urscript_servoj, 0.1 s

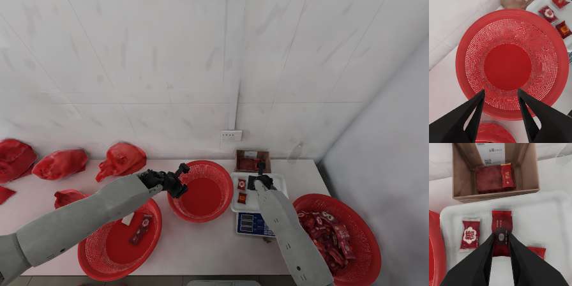R joints -1 -8 17 92 -48 -51 -48, 563 -156 129, 48 -9 -87, -19 -98 0, 26. L joints 30 60 -63 -103 52 41 4, 517 218 190, 35 -35 -87, -71 -71 0, 61. Torso joints -113. Base. Camera 159 61 912, 66 0 -75, 0 -100 0
servoj([-0.0185, -0.1359, 0.2897, 1.6138, -0.8341, -0.8981, -0.8362]) # right
rq_move(180) # right
servoj([0.5238, 1.0413, -1.1023, -1.7896, 0.9104, 0.7115, 0.0694]) # left
rq_move(84) # left
set_torso([-0.113])
set_base([0.000, 0.000, 0.0000])

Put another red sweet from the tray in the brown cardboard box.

servoj([-0.0863, -0.1469, 0.3005, 1.5410, -0.8341, -0.9033, -0.7939]) # right
rq_move(192) # right
rq_move(83) # left
set_base([0.000, 0.000, -0.0007])
